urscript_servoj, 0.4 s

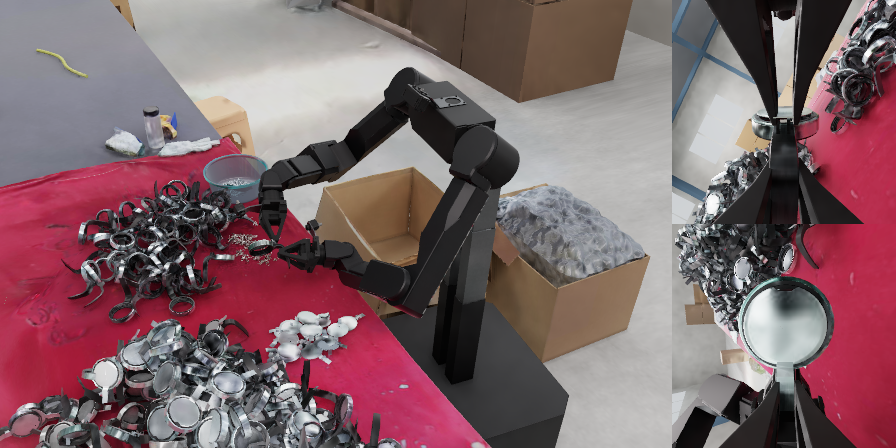R joints -34 26 36 -94 -101 -29 57, 469 -44 159, 17 86 -47, 6 -49 -87, 11. L joints 40 -17 -95 81 -45 52 -63, 461 -1 135, 97 -15 19, 10 -47 -87, 16. Camera 815 1428 1233, -27 -78 -56, -94 33 0
servoj([-0.5971, 0.4558, 0.6225, -1.6338, -1.7694, -0.5005, 0.9970]) # right
rq_move(228) # right
servoj([0.7061, -0.2886, -1.6581, 1.4060, -0.7897, 0.9034, -1.1064]) # left
rq_move(214) # left

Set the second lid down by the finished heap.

servoj([-0.5963, 0.4408, 0.6300, -1.6217, -1.7689, -0.4913, 0.9978]) # right
rq_move(255) # right
servoj([0.7057, -0.2806, -1.6609, 1.4081, -0.7948, 0.9094, -1.1025]) # left
rq_move(255) # left
